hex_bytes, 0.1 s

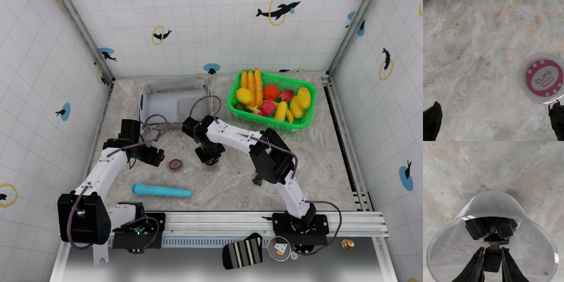R -49 914 420, 2 100 -2, 87 -1 50, 15. L -286 873 436, 17 91 36, 91 0 -42, 92. Camera 971, -5 87 49, 100 5 0

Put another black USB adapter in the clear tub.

7FF7FD7FB800800800FFF800800800800800800002
